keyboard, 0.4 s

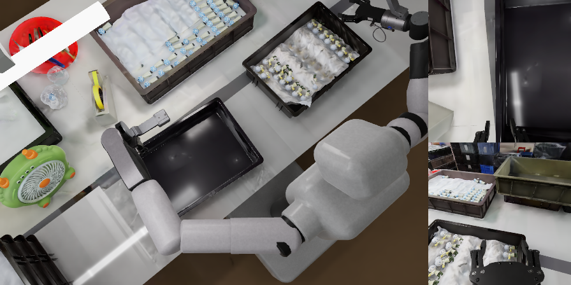R 484 1120 816, -72 42 55, 60 -1 80, 70. L -268 1251 337, 5 98 19, 56 12 -82, 41. Camera 1387, 0 96 26, 100 0 0

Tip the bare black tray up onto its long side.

L> a5 f10 j1 z2
